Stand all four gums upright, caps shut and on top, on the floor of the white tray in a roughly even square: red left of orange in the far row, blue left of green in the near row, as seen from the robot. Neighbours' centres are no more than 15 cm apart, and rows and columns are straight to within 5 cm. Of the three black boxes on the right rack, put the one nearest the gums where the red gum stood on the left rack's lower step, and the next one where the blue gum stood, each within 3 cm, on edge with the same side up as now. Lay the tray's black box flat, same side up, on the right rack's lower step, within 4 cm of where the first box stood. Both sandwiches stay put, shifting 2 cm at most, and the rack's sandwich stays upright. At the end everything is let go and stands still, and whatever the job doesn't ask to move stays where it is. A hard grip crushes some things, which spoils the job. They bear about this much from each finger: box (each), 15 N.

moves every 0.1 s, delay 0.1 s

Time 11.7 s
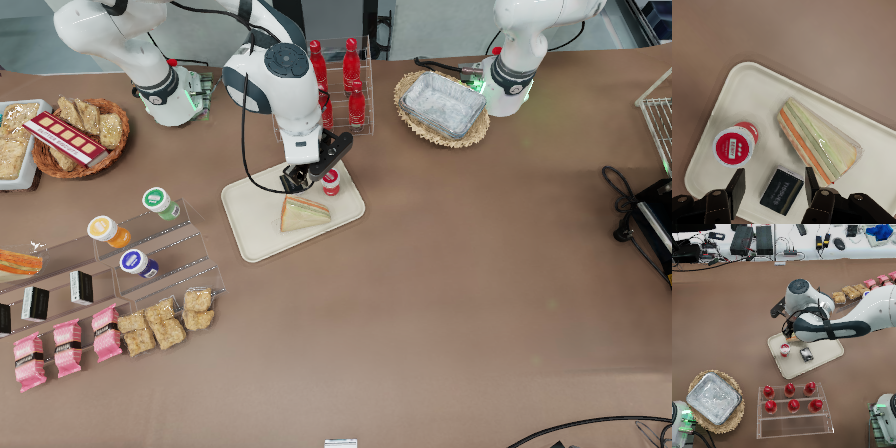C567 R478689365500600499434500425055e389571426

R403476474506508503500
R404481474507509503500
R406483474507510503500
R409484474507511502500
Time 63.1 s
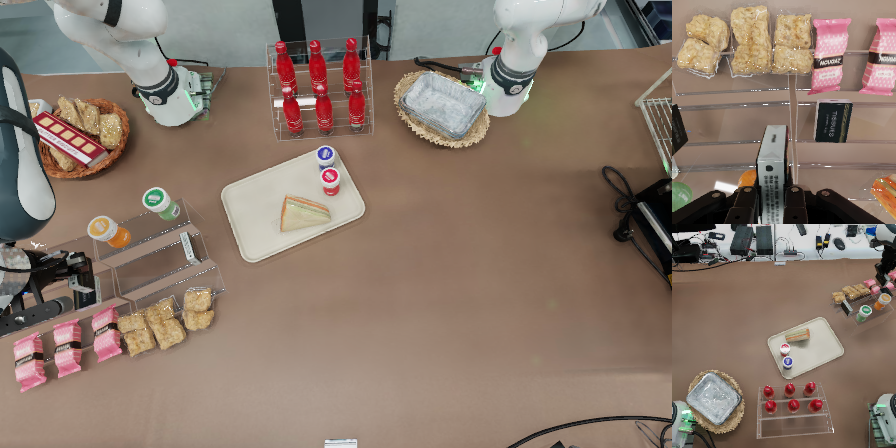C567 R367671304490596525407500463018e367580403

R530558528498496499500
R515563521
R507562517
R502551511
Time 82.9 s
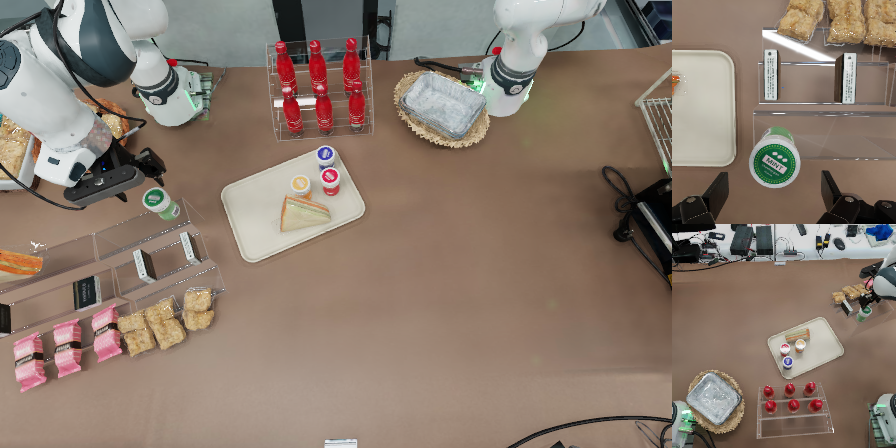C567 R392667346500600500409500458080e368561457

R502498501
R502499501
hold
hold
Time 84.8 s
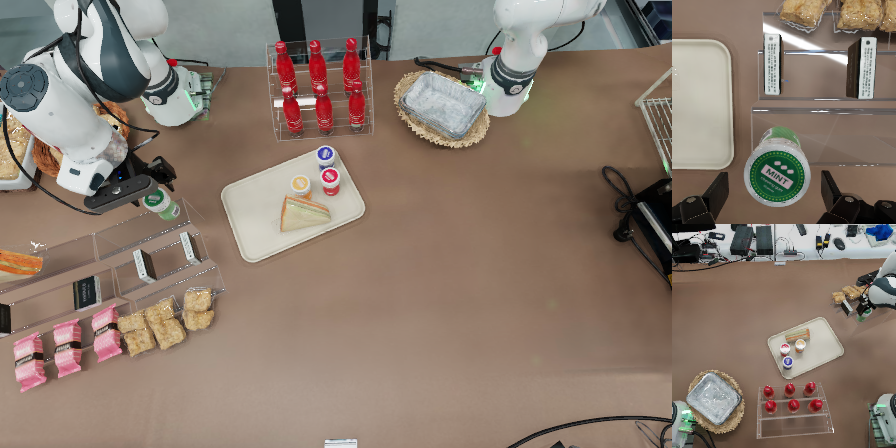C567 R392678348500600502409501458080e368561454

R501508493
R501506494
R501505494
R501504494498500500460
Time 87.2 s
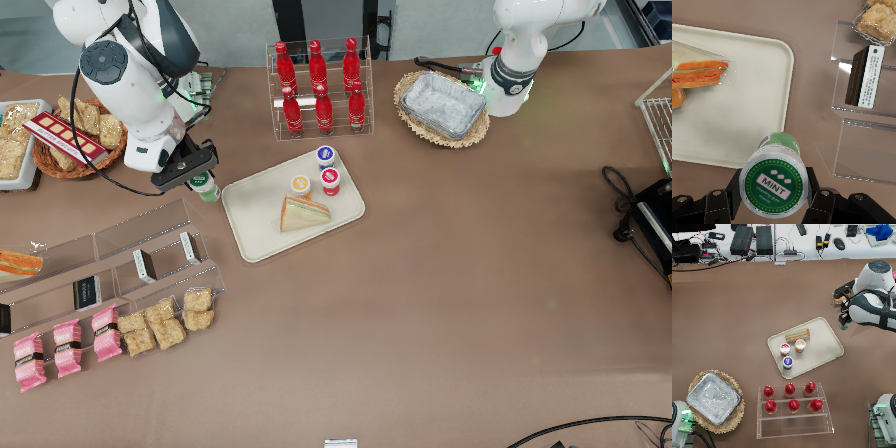C567 R420680361500600500417500445056e371561457

R572510553500483500490
R573513551500483500490
R573520549500485499490
R575525548501486499490
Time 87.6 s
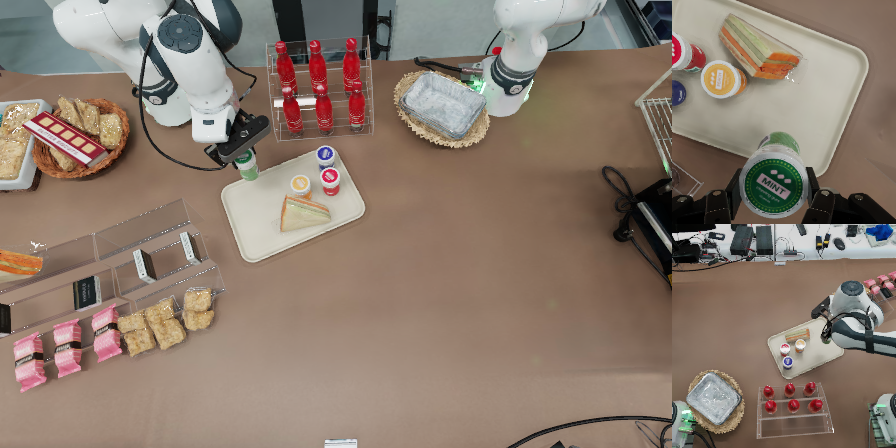C567 R442684378500600499429499429056e373562458

R569533541502491500490
R563539534502494501490
R545546520501497501490
R531550509
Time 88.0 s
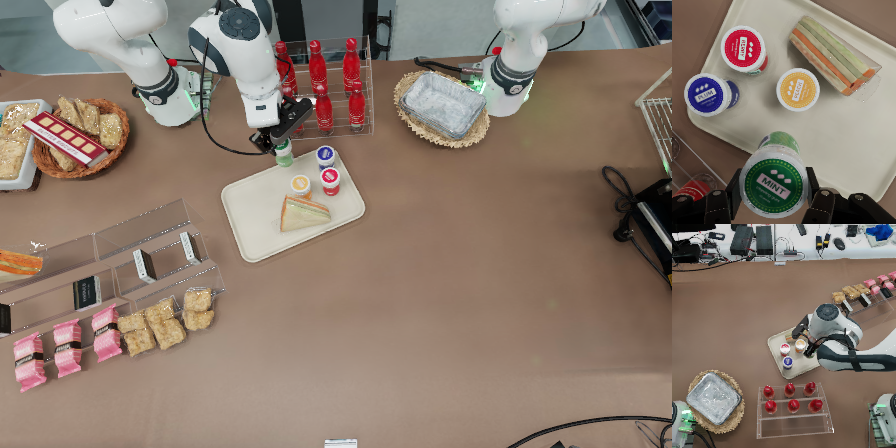C567 R461695392501600499437499422056e379563449

R517547501
R510541497
R507531495
R505523493
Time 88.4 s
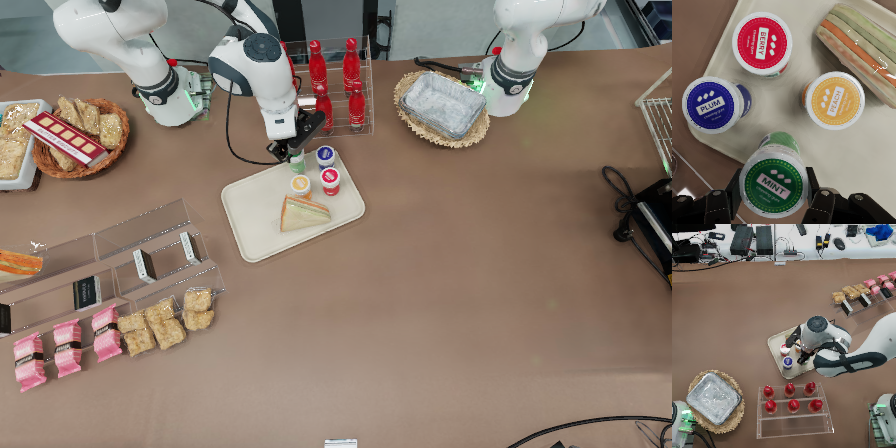C567 R466709395501600500438501421056e385566435

R504515493
R504510493
R503506493
R503503494
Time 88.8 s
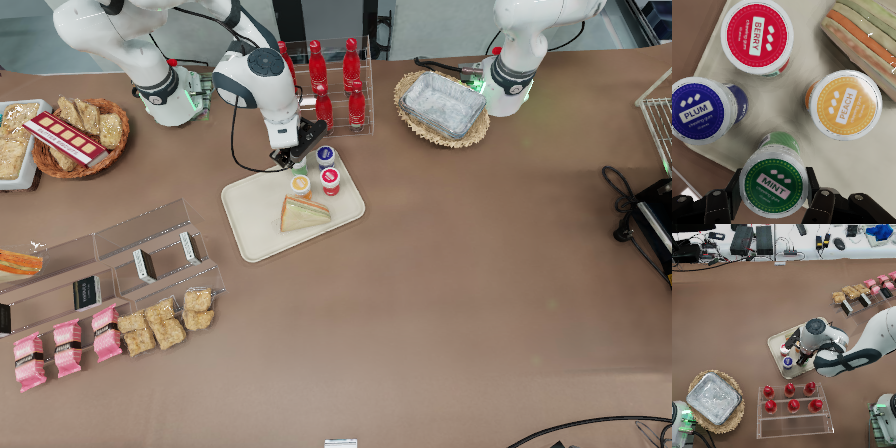C567 R467715394502600502438502422055e387569429

R502502494
R502502493
R501501493
R501500493
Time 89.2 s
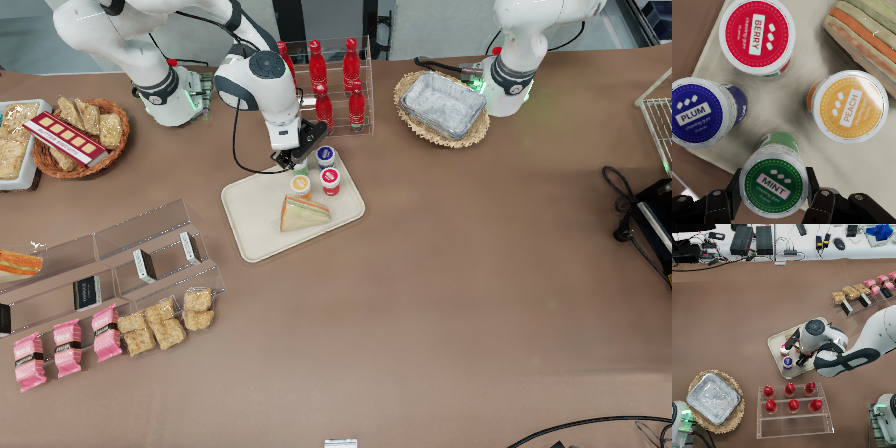C567 R467717395502600502438502422055e388570428

R501499493
R502498493
R502498493
R501498495
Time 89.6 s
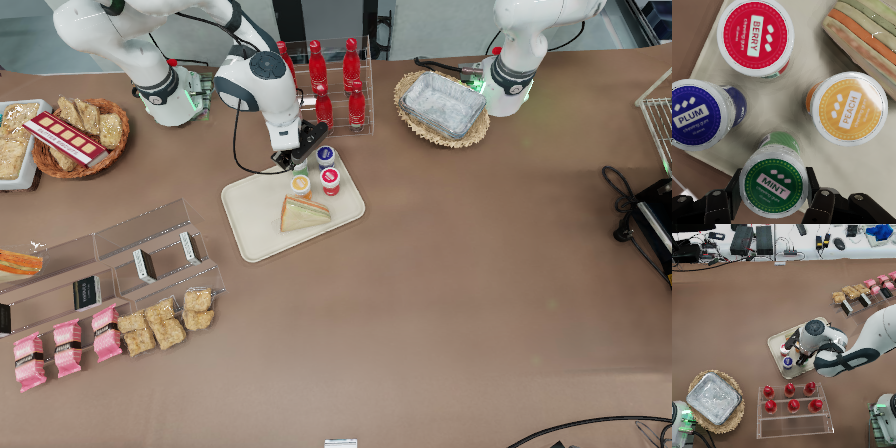C567 R467717394502600501438502422055e388570428

R499499497
R498499499
R497499500
R498499500
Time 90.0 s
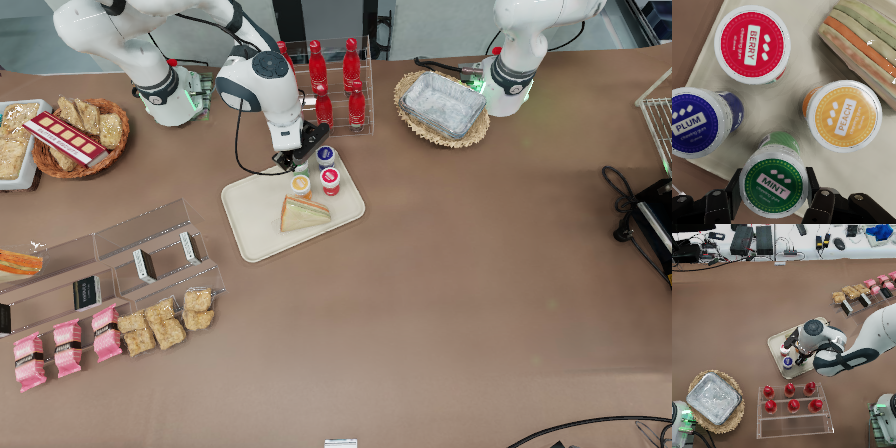C567 R468717393501600500438500422055e389570427

hold
hold
hold
hold
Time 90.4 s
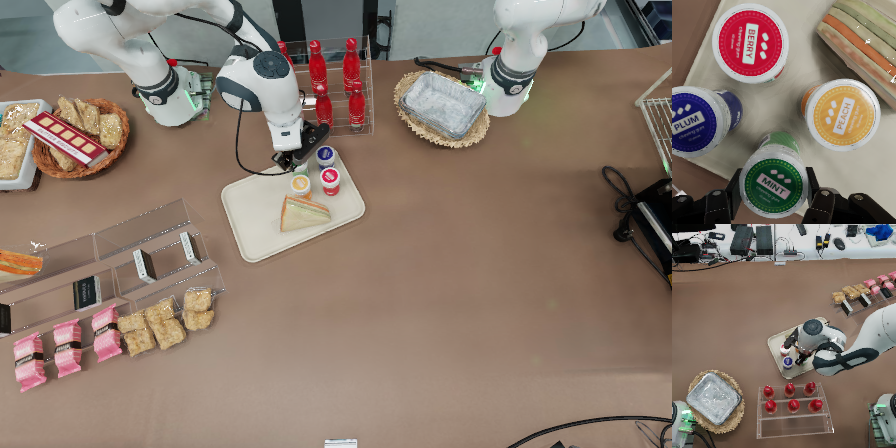C567 R467717393500600500438500422055e389570427

R501503500
R503506498
R503506499500500500514
R504505499501500500509
R503504500501501499509
R502504500
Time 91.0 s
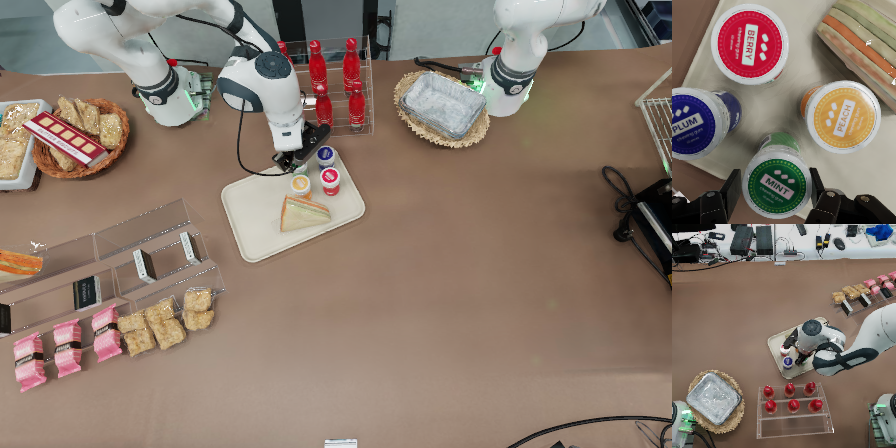C567 R468717392500600499438499422063e389570427

R501503500
R502503500
R502502500
R502502500
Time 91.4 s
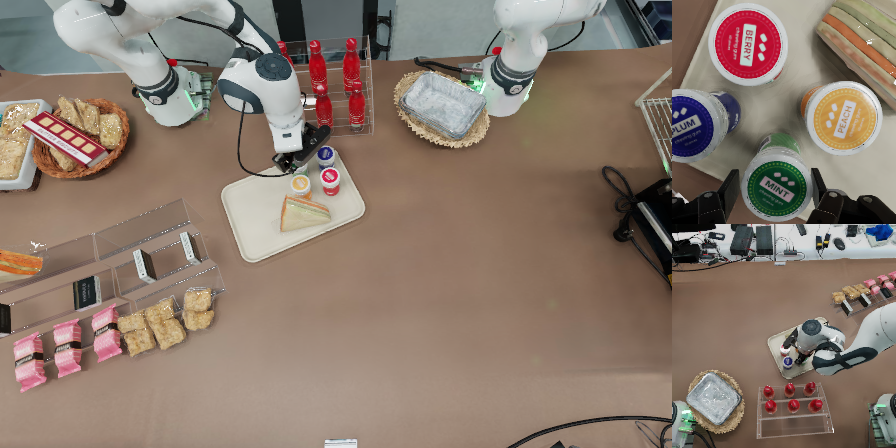C567 R468718392499600500437500422064e390571426

hold
hold
hold
R501491500
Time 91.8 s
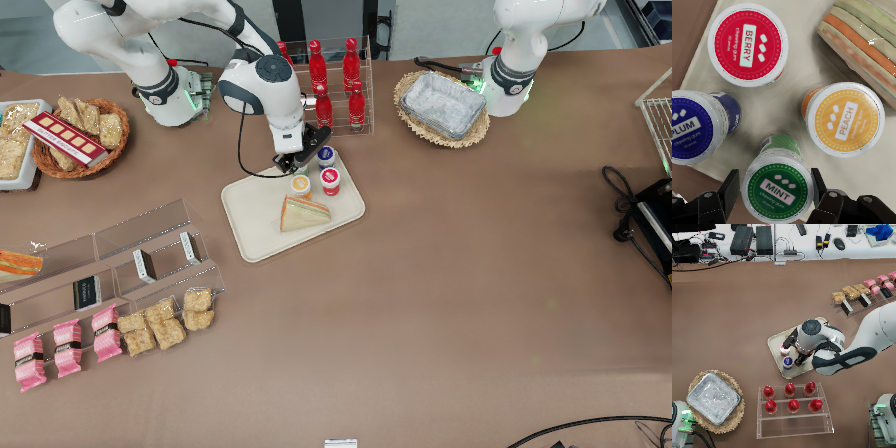C567 R468718392500600500437500422064e390571426

R500483500
R500458501
R498434502
R494417502
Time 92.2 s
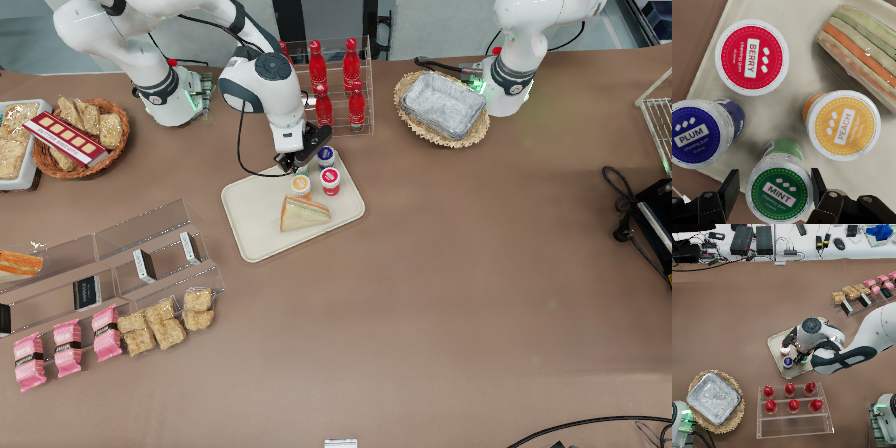C567 R470714392502600501436502423064e389570428

R491408502499497502500
R488424504498497502500
R487443506499497502500
R487469507500498502500
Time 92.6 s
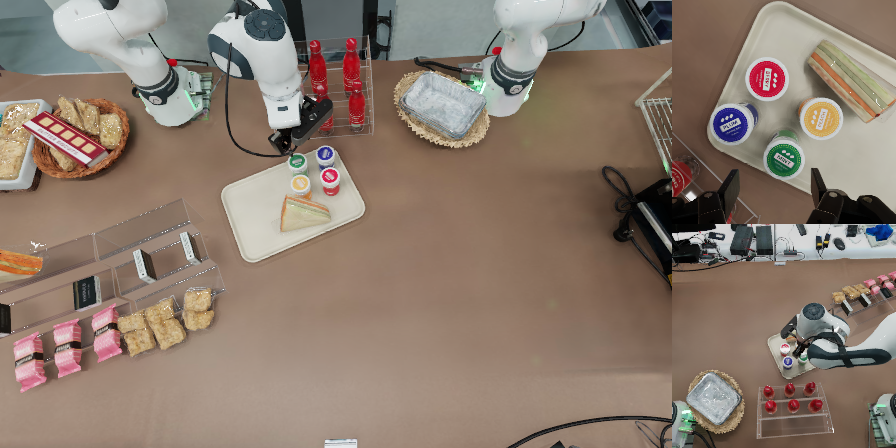C567 R471691390502600499436500423064e382564443

R488487507502498502500
R490497507503498502500
R491500507503498502500
R492500506503498502500
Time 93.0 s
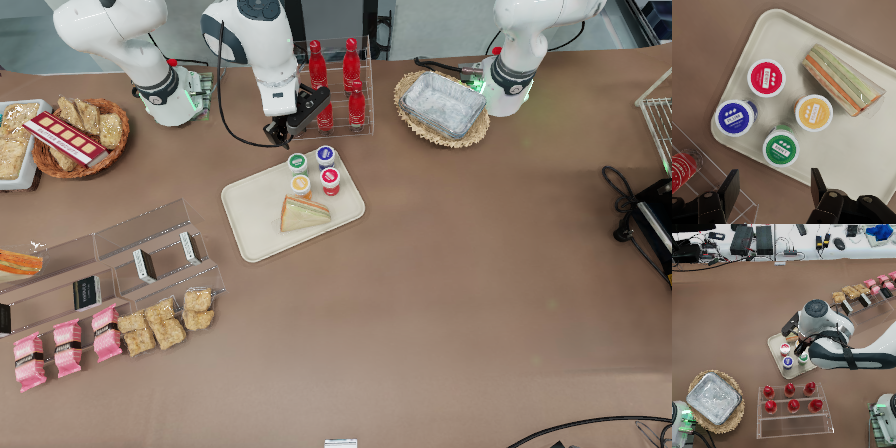C567 R470686391501600498436499423064e380563448

R493500506503498501500
R494499505
R496499503
R497498502
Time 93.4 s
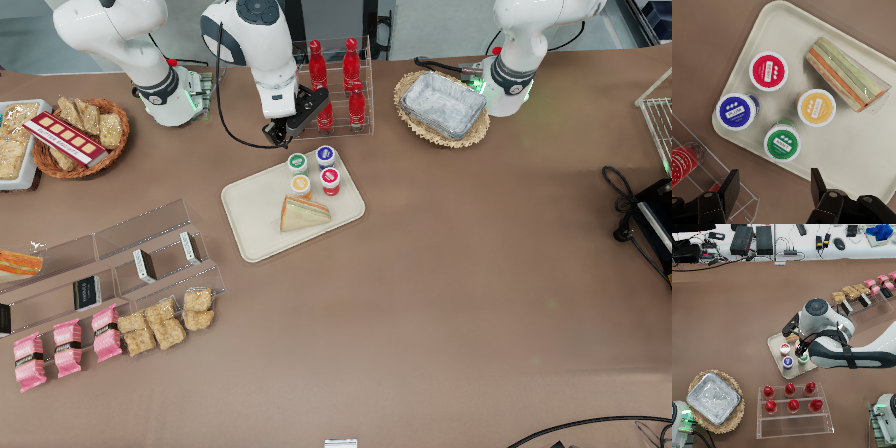C567 R469686392501600501438501422064e380563448

R497498502
R498498501
R498499500
hold
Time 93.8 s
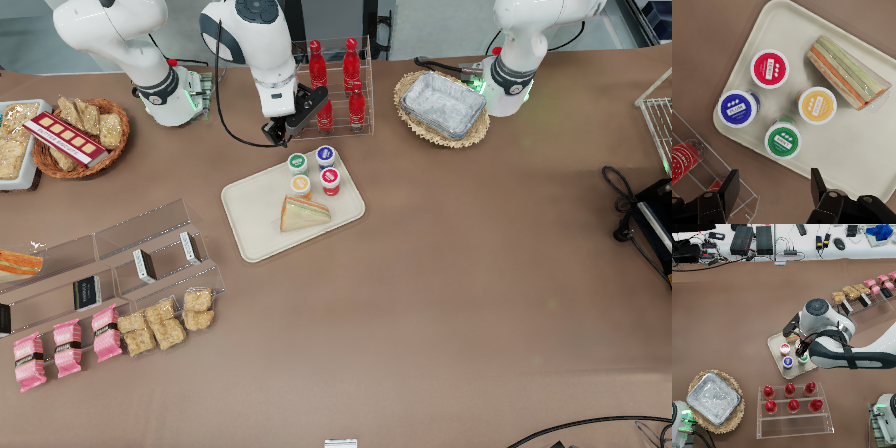C567 R469686392500600501438501422064e379563449

hold
hold
hold
hold
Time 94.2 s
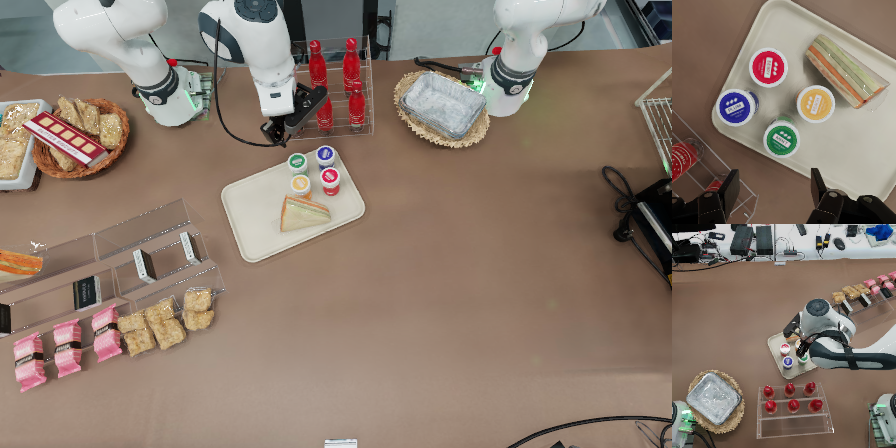C567 R468685392500600500438500422064e379563450

hold
hold
hold
hold
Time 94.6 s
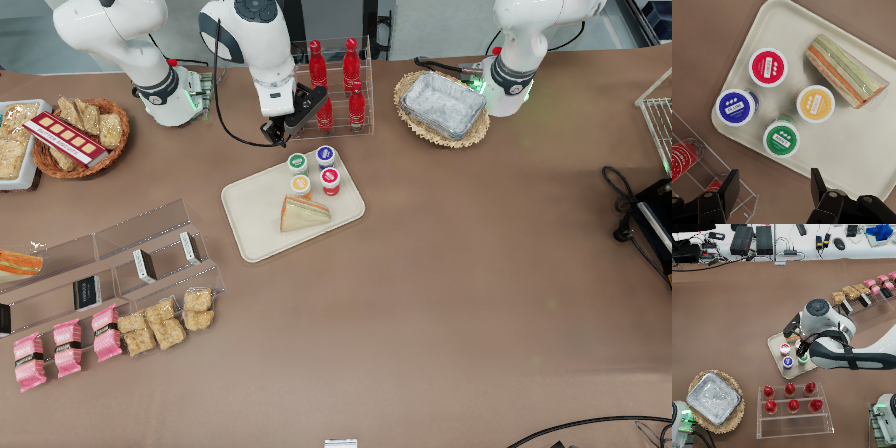C567 R468685392500600500438500422064e379563450

hold
hold
hold
hold
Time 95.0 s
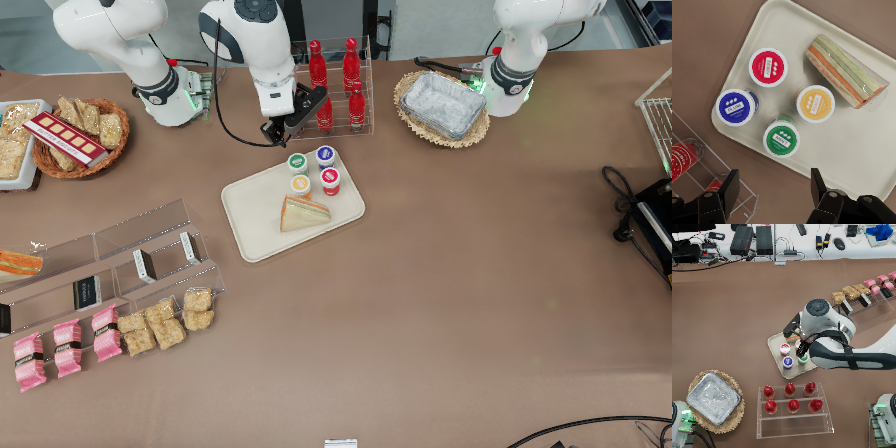C567 R468685392500600500438500422064e379563450

hold
hold
hold
hold
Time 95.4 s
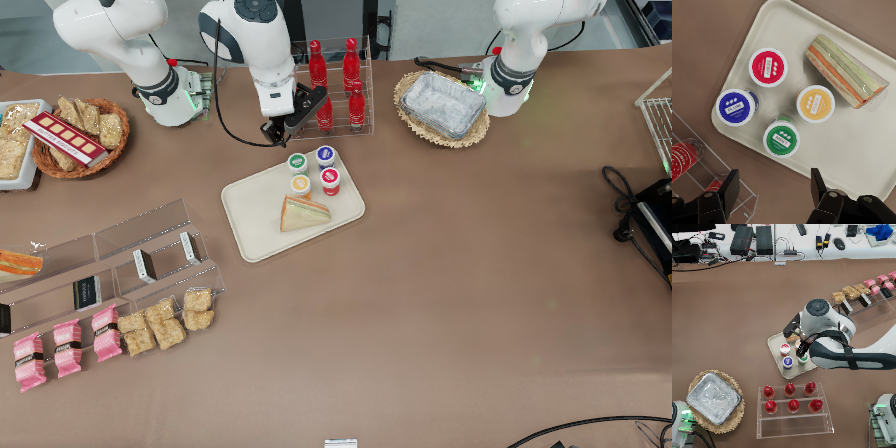C567 R468685392500600500438500422064e379563450

done
